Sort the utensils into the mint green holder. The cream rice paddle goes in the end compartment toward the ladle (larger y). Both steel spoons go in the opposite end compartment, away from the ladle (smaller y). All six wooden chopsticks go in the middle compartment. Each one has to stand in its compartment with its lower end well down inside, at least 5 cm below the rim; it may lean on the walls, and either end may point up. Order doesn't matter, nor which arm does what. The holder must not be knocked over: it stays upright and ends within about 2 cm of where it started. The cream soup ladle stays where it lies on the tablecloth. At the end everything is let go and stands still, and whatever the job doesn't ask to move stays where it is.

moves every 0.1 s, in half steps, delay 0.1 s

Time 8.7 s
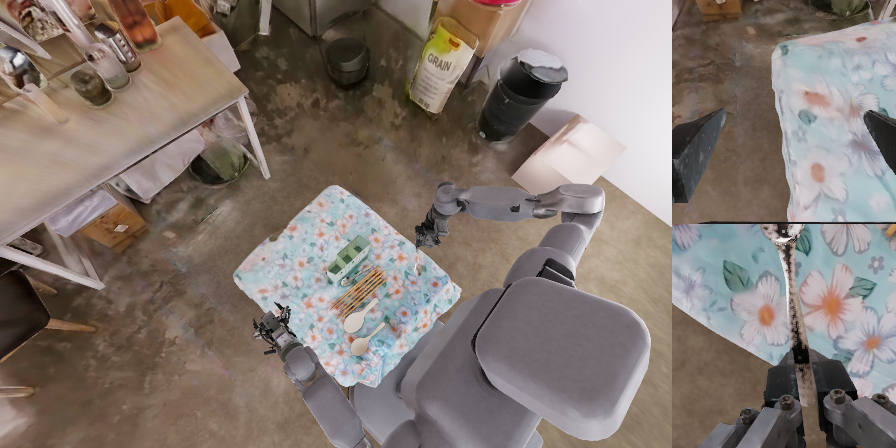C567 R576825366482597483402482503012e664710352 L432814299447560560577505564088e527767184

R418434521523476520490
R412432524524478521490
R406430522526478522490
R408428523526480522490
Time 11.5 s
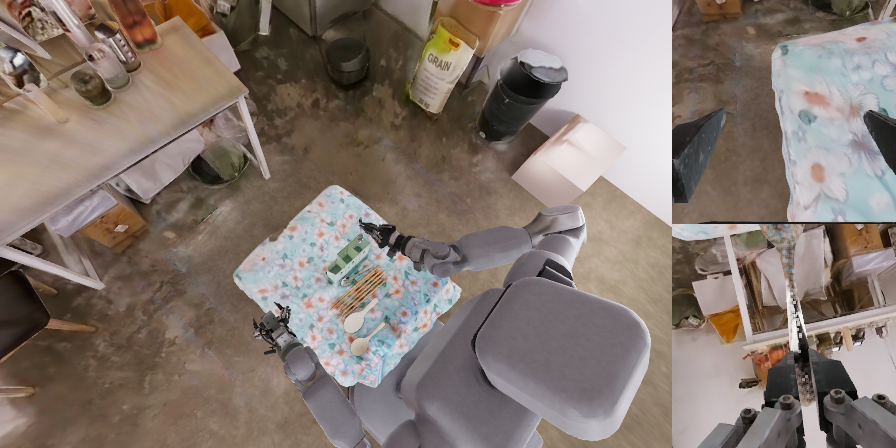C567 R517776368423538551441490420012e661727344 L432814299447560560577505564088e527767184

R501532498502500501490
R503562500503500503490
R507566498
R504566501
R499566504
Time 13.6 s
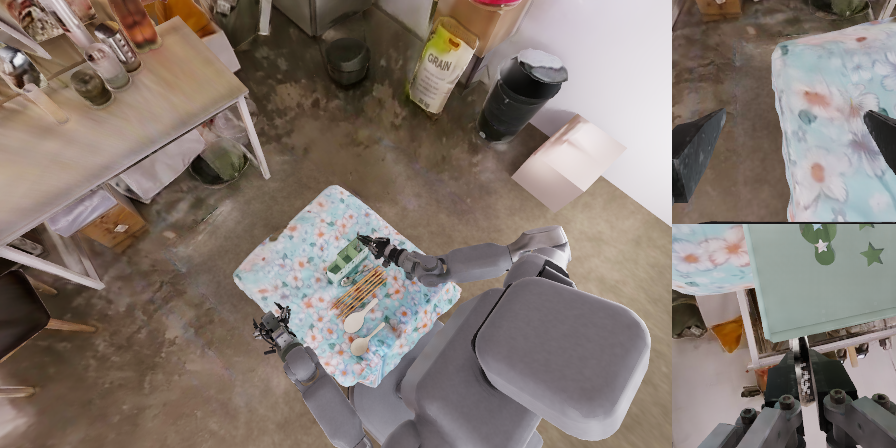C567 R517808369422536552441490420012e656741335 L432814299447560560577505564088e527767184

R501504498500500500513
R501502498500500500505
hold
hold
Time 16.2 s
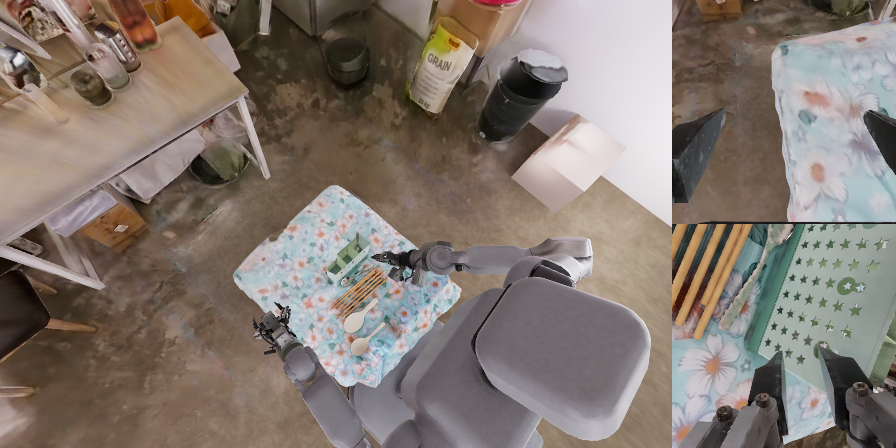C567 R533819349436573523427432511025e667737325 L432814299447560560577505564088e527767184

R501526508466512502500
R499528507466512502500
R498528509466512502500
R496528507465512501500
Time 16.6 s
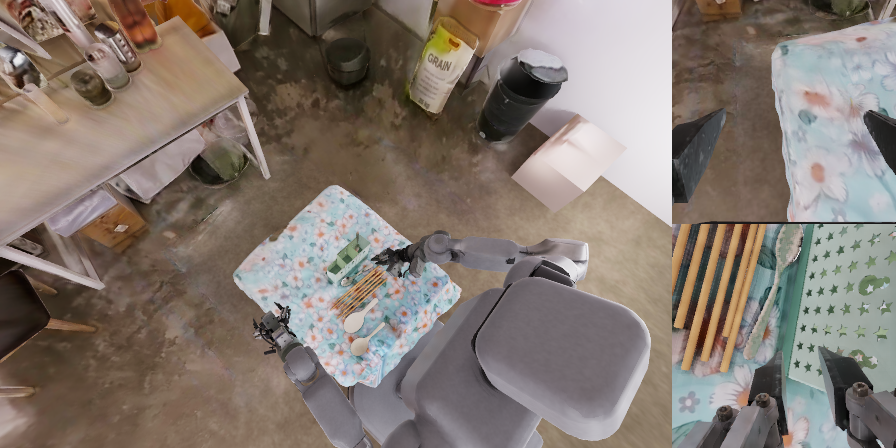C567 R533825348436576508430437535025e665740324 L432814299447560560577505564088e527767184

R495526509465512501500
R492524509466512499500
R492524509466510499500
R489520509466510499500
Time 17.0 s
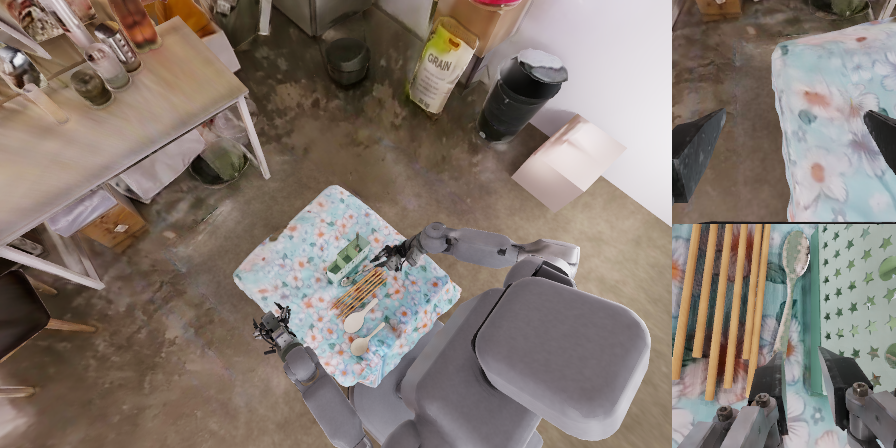C567 R532830347436576492433450555025e660745324 L432814299447560560577505564088e527767184

R492522512464512498500
R489518509464510498500
R491518511470508498500
R491510513480506498500
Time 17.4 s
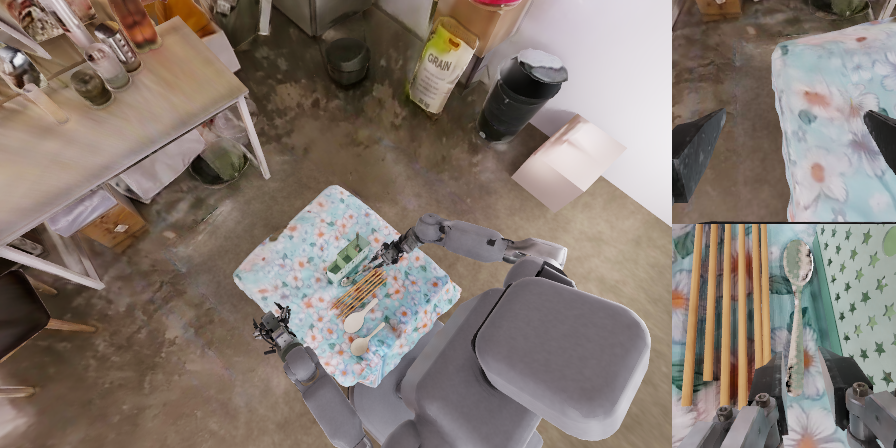C567 R531834347436573477437468571025e653749326 L432814299447560560577505564088e527767184

R492510506479508497500
R490510502471508496500
R493510505479506497500
R493508508477508496500
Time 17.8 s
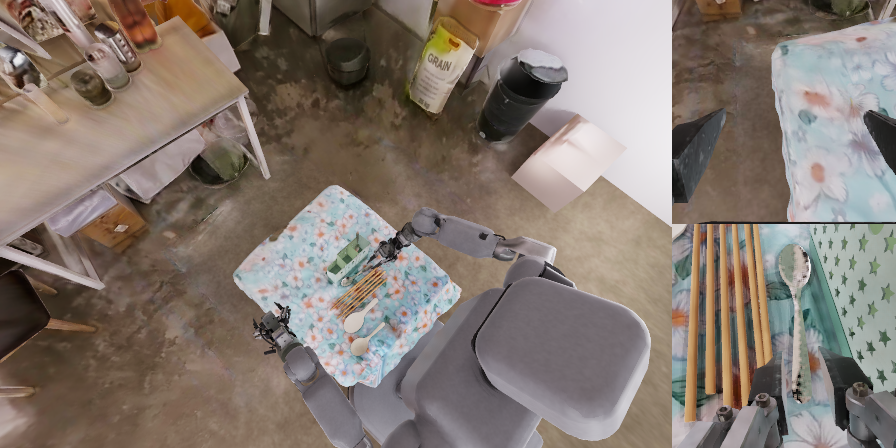C567 R529836348437570468440482578025e647752327 L432814299447560560577505564088e527767184

R493506499467508495500
R493506505480506496500
R495502509496504499500
hold
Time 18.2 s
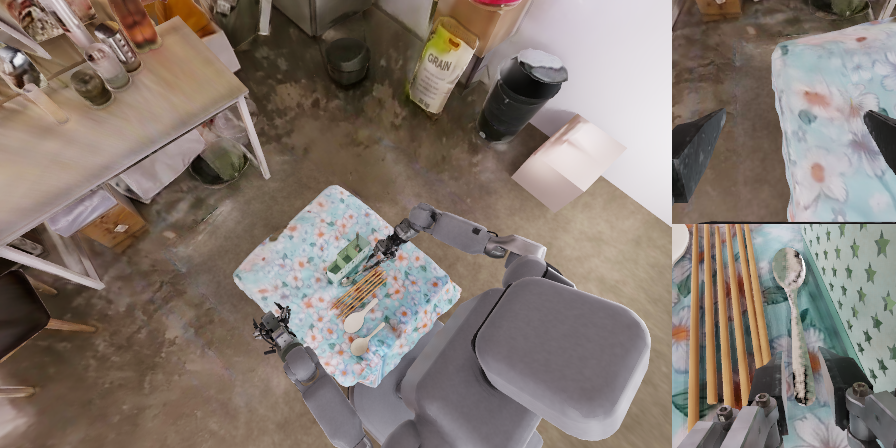C567 R529837349437566460443496582025e642754329 L432814299447560560577505564088e527767184

hold
hold
R497498500
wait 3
R493522499
R490546496
R495544493
R498526496
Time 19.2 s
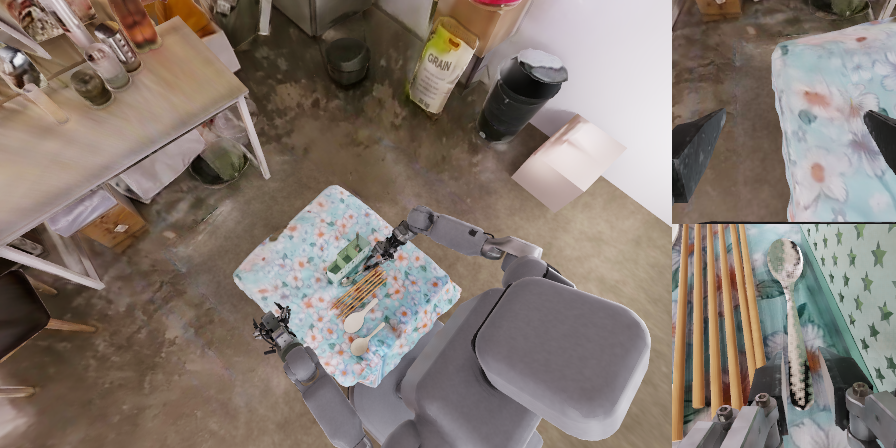C567 R527842348436566460444496583025e639756329 L432814299447560560577505564088e527767184

R497512500
R497510500
R500508500498498499475
R503508500500498497475
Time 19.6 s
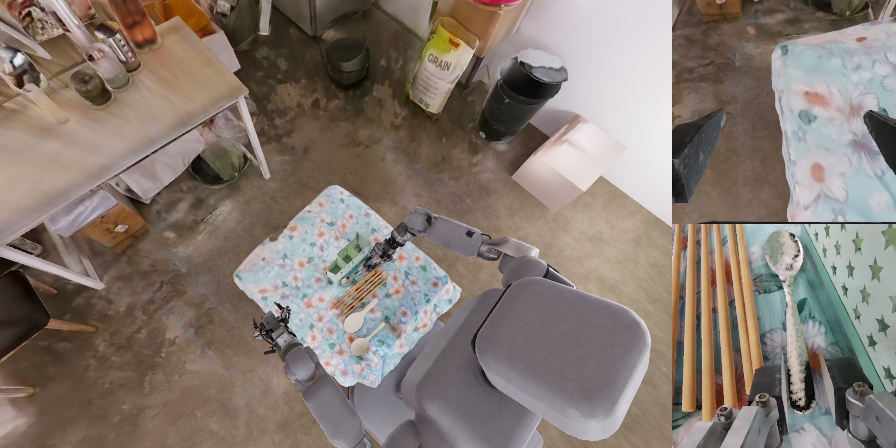C567 R526844348436566460444496583021e638757328 L432814299447560560577505564088e527767184

R504506498500498497483
R504504498501500498489
R504504498500500500489
R504504498498500499489
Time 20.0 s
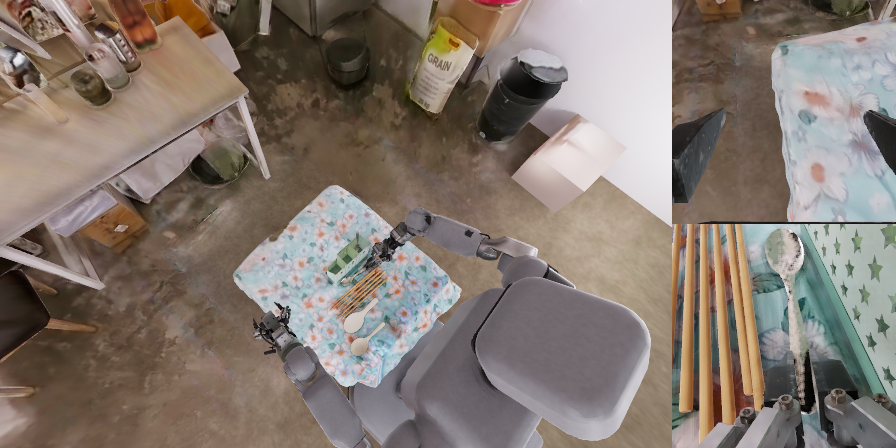C567 R526845348436566460444496582012e637757329 L432814299447560560577505564088e527767184

R506496500
R506490500
R503450500
R502414501
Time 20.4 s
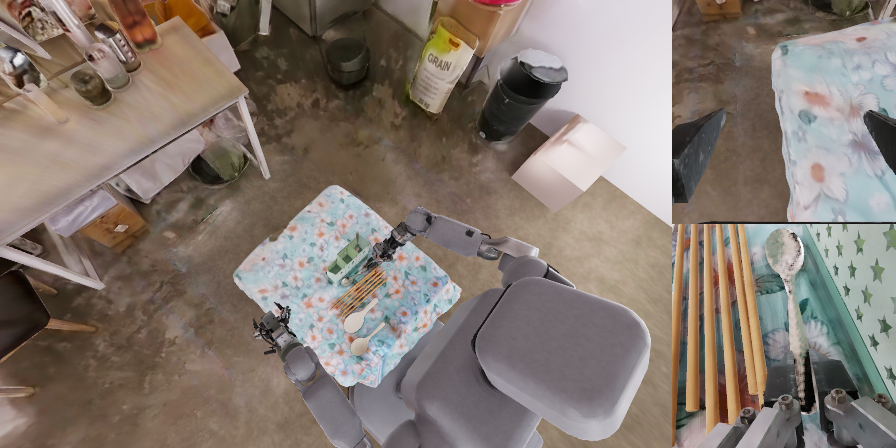C567 R527843347437566459444497583012e638756329 L432814299447560560577505564088e527767184

R500434503
R502476501
R504502495
R501502498
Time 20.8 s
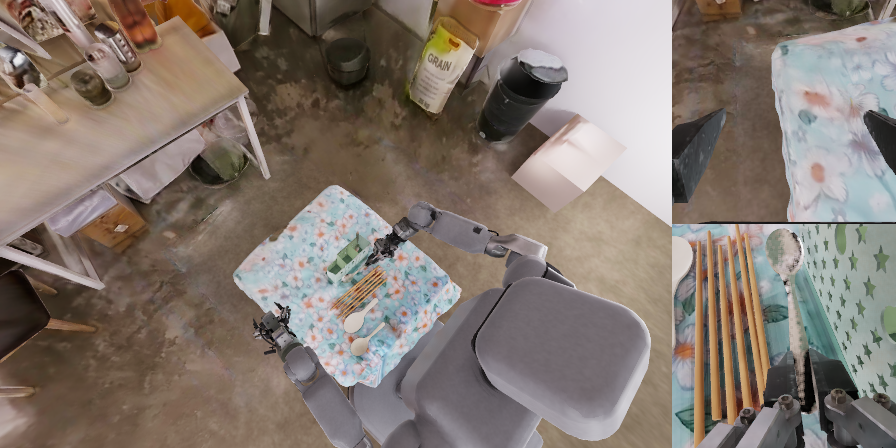C567 R526833348437566460444496583012e643753330 L432814299447560560577505564088e527767184

hold
R514484499514490502490
R525468498529482504490
R524456500533480505490
R520452502533478505490
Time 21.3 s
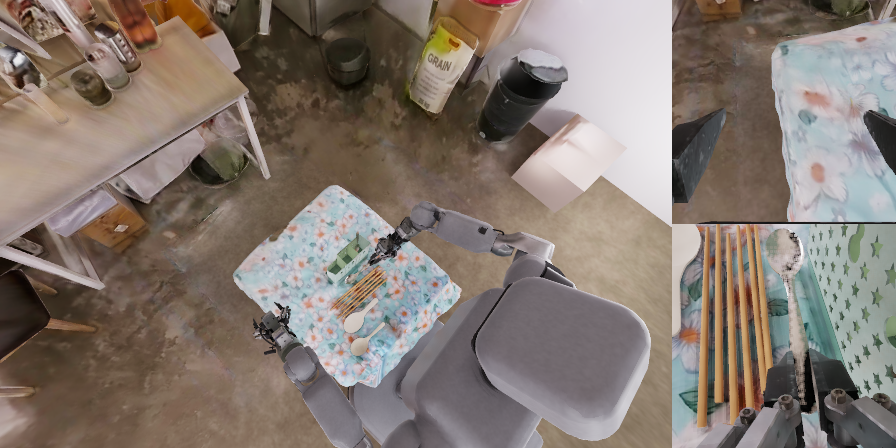C567 R529829348438570464438485577012e648750331 L432814299447560560577505564088e527767184

R514448505533478505490
R510446506534480503490
R505446507533480502490
R502444507531478501490
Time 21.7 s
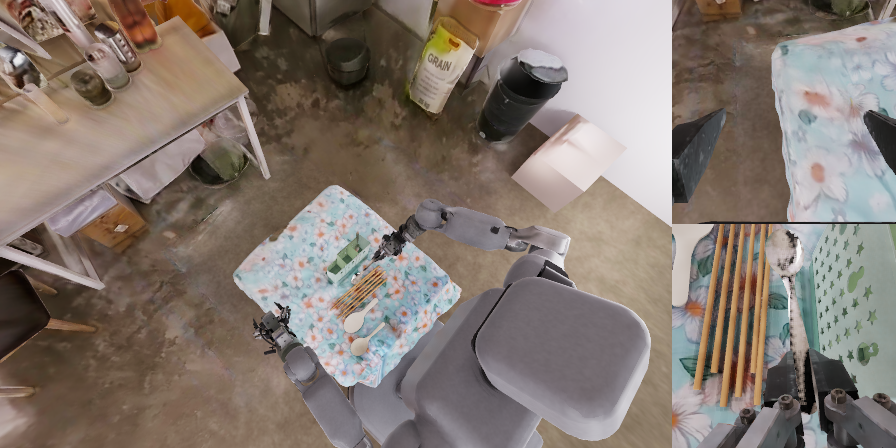C567 R532820349441576472428467561012e655743334 L432814299447560560577505564088e527767184

R497442513534478501490
R494442513534478501490
R488440511531478501490
R488442511533478499490
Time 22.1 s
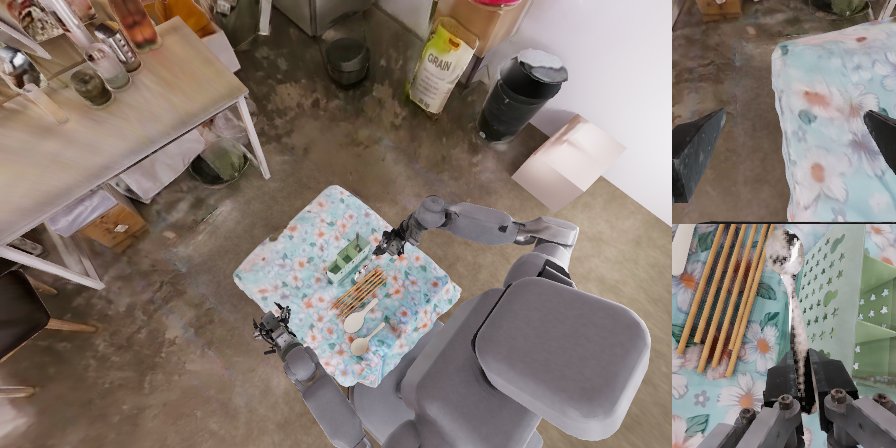C567 R532809351444581482421455541012e658736339 L432814299447560560577505564088e527767184

R487442512533478499490
R485440511533478499490
R485442514534478498490
R482442511532478497490
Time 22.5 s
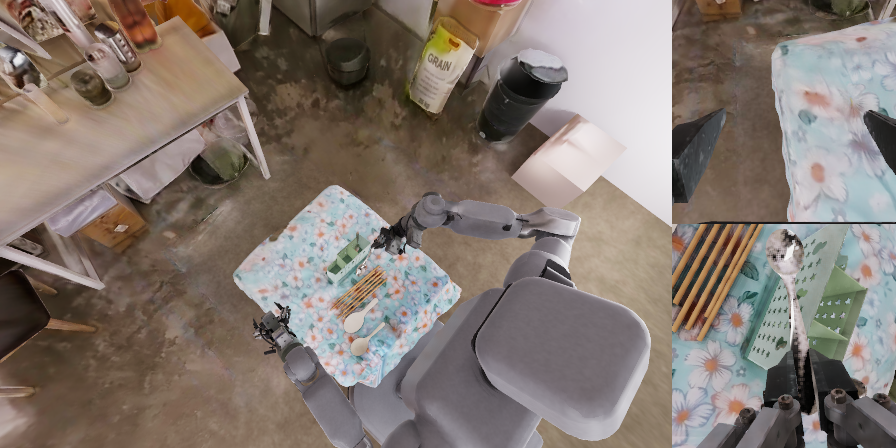C567 R529798354447585494416449517012e657732344 L432814299447560560577505564088e527767184

R481444513531476498490
R480446514531476498490
R482450514531476495490
R481450510531476495490
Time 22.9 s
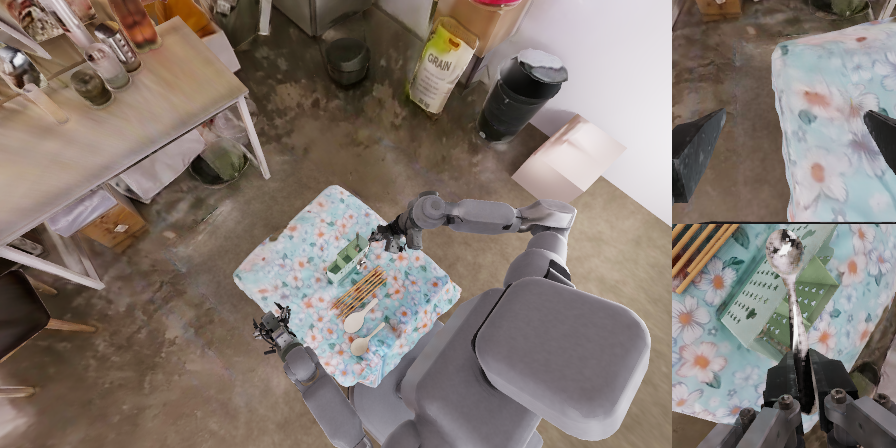C567 R526788357450586504414450491012e653729350 L432814299447560560577505564088e527767184

R479454511532476497490
R481458510531476498490
R483464507530476497490e479478530
R485468508529476494490e478476531
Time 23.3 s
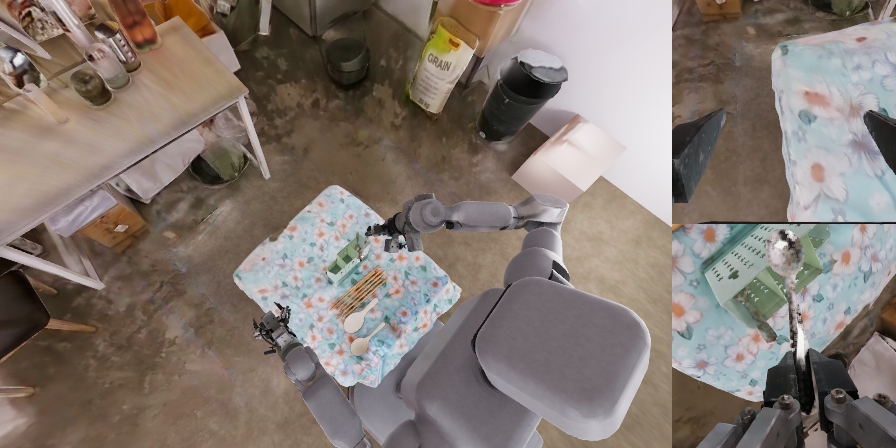C567 R523780360450585515416457466012e648728354 L432814299447560560577505564088e527767184

R488472511531476492490
R486476509529474494490
R488484505528474495490
R489488504528476495490
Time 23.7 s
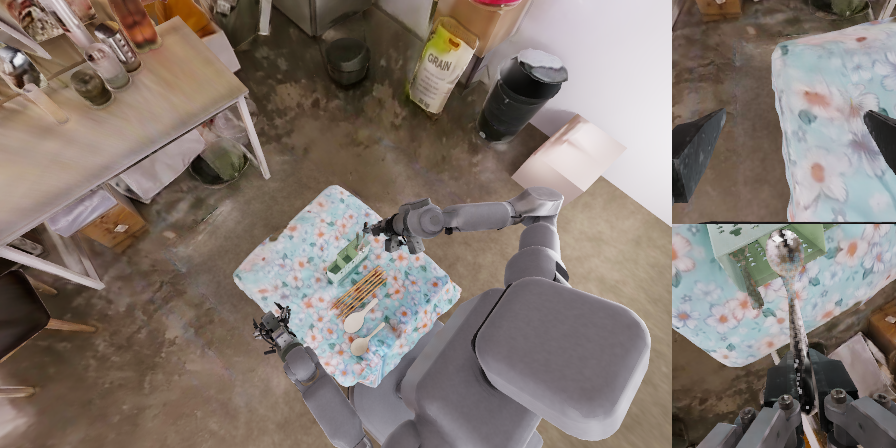C567 R521775362450583525423471444012e644725358 L432814299447560560577505564088e527767184

R492498501527474494490e495484512
R492504501527474494490e499480513
R497510503525476493490
R498514499521478494490
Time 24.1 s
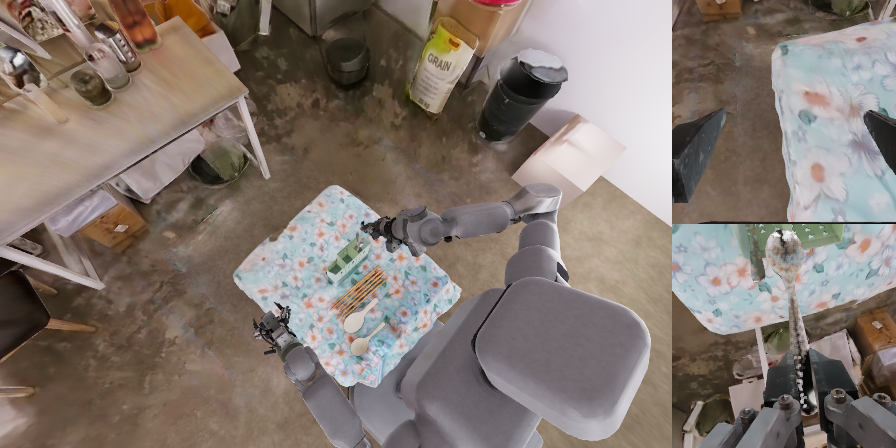C567 R519774363448579532434486426012e644723360 L432814299447560560577505564088e527767184

R500514500515482495490
R504512498507492495490
R504506501
hold
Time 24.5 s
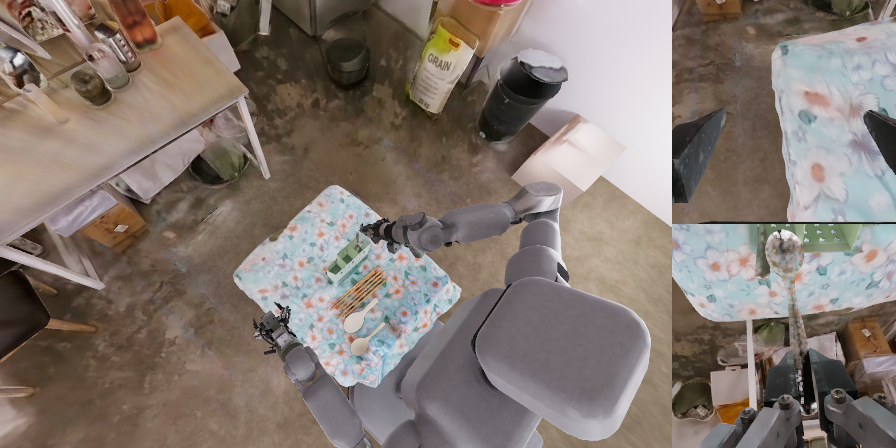C567 R518776363447578533441494419012e644722360 L432814299447560560577505564088e527767184

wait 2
R502530501
R500560500
R504578493
R504578493
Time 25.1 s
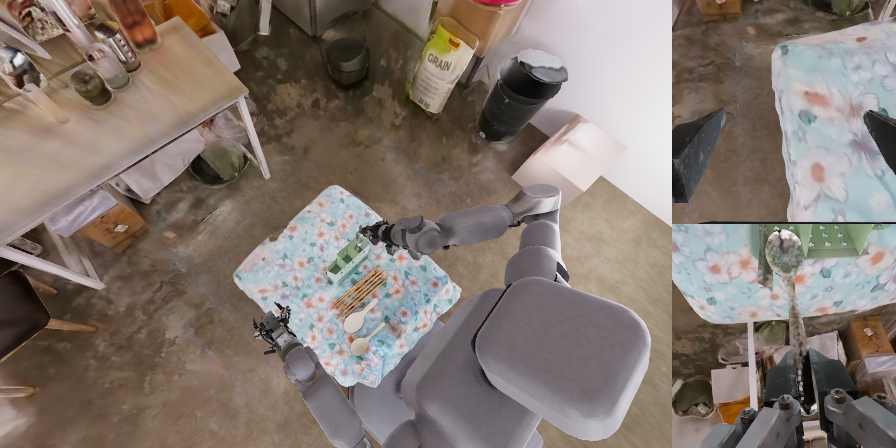C567 R518783363446577534441495419012e645724359 L432814299447560560577505564088e527767184

R505578494
R505576494
R504548495
R503540497
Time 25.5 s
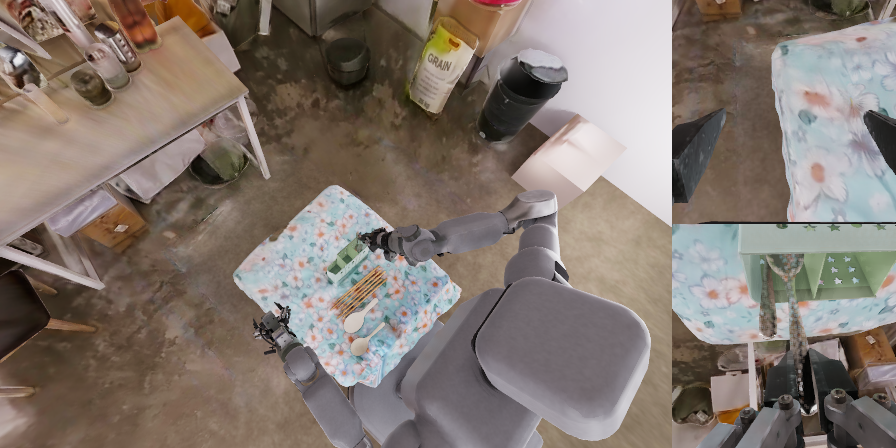C567 R518796363447577534441495419012e645728357 L432814299447560560577505564088e527767184

R498538499
R504544495
R503534497
R501526498
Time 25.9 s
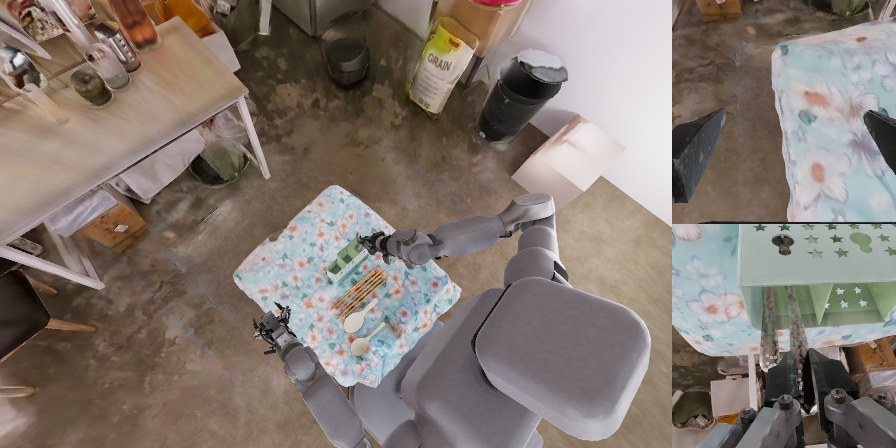C567 R518803362447578534441495419012e644730355 L432814299447560560577505564088e527767184

R500522500
R500520500
R501518498
R501512498
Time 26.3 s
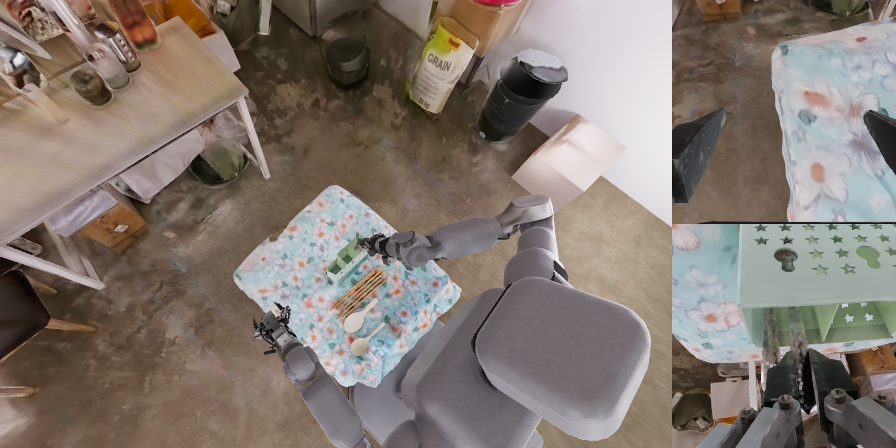C567 R518807362447578534441495419012e644731355 L432814299447560560577505564088e527767184

R501512498
R500514500
R501512498
R501506498499500502525
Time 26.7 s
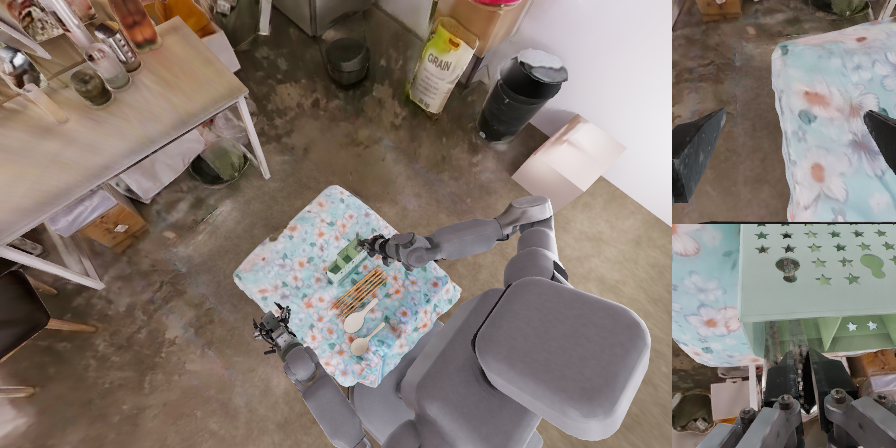C567 R519809362447578534441495419012e644732354 L432814299447560560577505564088e527767184

R500500500499500502525
R502500501500500500521
R502500501500500500507
hold
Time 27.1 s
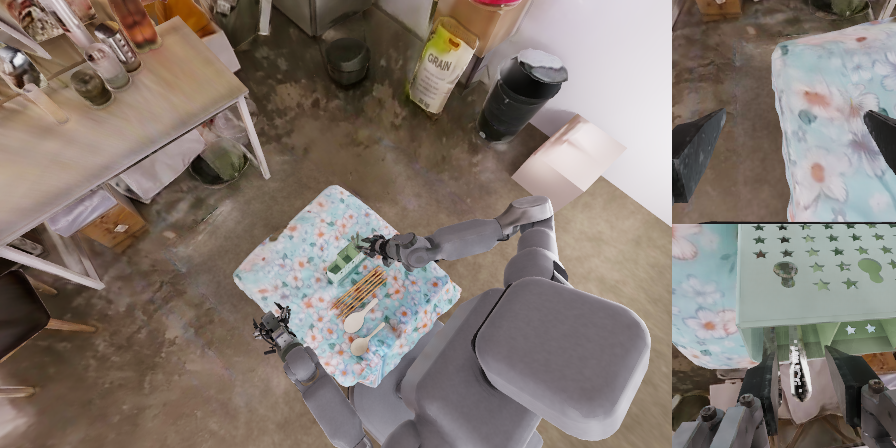C567 R519810362446578533441494419035e644732354 L432814299447560560577505564088e527767184

hold
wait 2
R512476489496504499500
R525452477490508499500
R521456470482516500500
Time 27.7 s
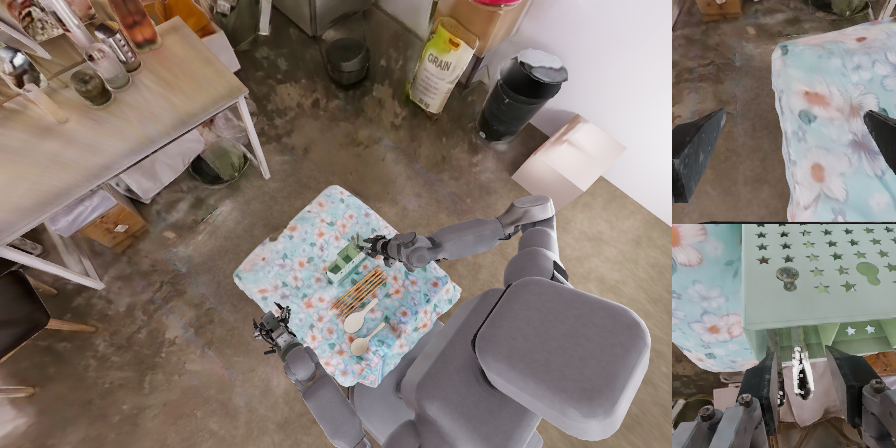C567 R521807360448579532439492421035e645731354 L432814299447560560577505564088e527767184

R516476469474524499500
R509494465473524497500
R507502461473524497500
R509512457473526497500
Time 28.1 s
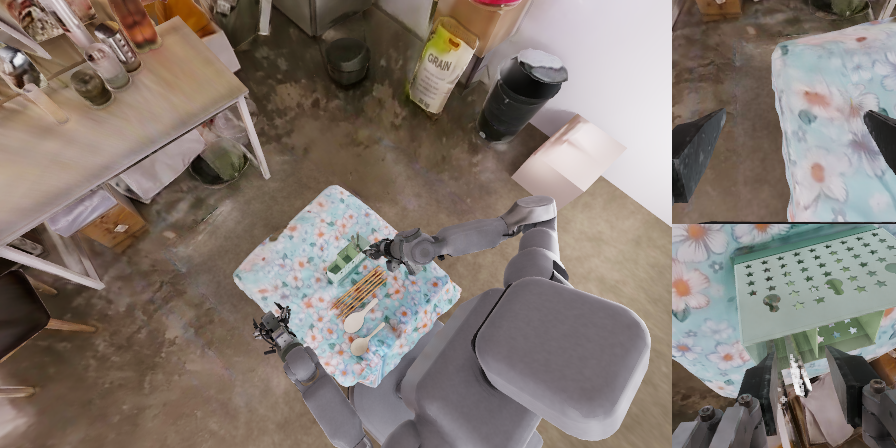C567 R525804353455585525427481434035e645732353 L432814299447560560577505564088e527767184

R508518454473526497500
R508526451470526498500
R508530454471526496500
R513534455473526497500
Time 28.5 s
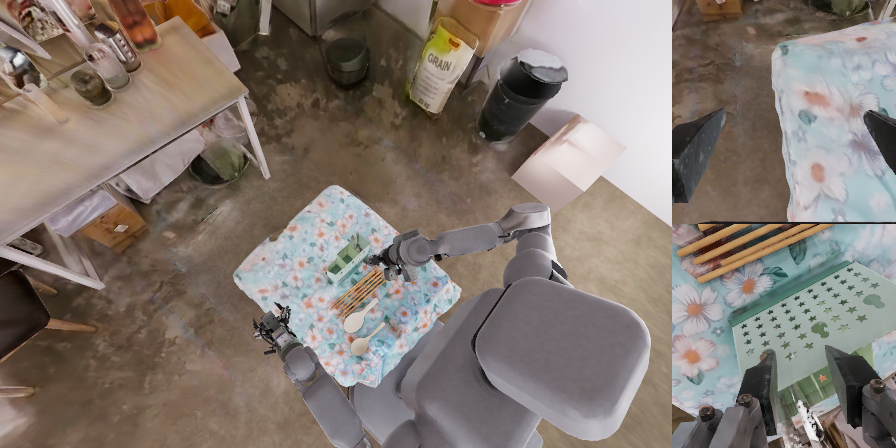C567 R527808343460590515416470455035e644737350 L432814299447560560577505564088e527767184

R511536451473526497500
R514540451471526496500
R513538452471526496500
R511538457471528496500
